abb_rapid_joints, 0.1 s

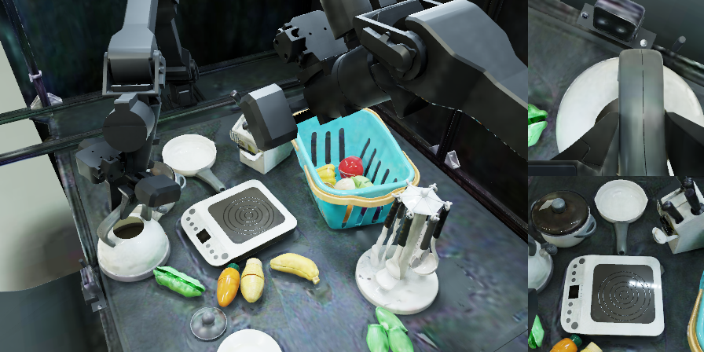R joints 1 74 85 -53 0 -1, -36 -111 340, -8 74 -67, 99 11 0, 86. L joints -19 122 107 -57 17 40, -254 49 123, -40 -14 -91, -37 93 2, 17. Camera -300 -525 672, 35 65 -67, 88 -48 0
T_ROB_R: MoveAbsJ [0.7,74.0,84.8,-52.7,-0.3,-0.7], vmax, fine, tool0;
T_ROB_R: g_MoveTo 86.0;
T_ROB_L: MoveAbsJ [-19.5,121.7,107.2,-57.3,17.4,39.9], vmax, fine, tool0;
T_ROB_L: g_MoveTo 17.2;

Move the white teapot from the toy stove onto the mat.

T_ROB_L: MoveAbsJ [-19.5,121.6,106.0,-56.1,17.4,39.9], vmax, fine, tool0;
T_ROB_L: g_MoveTo 0.5;
